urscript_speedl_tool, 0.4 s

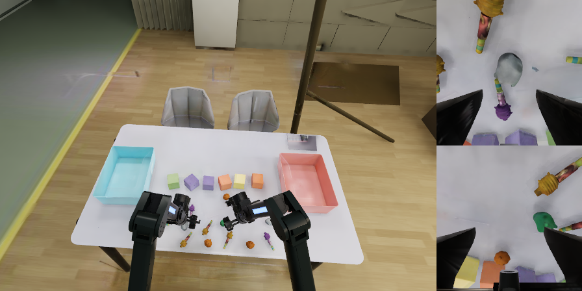R 117 1069 427, -11 96 24, -91 1 -42, 84. L -145 1089 427, 5 97 25, -98 0 20, 61. Camera 1152, 1 77 64, 100 -2 0

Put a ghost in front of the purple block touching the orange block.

speedl(in_tool([0.000, 0.000, 0.000, 0.00, 0.00, 0.00]), a=5) # right
rq_move(0) # right
speedl(in_tool([0.026, 0.000, 0.085, 0.00, 0.00, 0.00]), a=5) # left
rq_move(68) # left
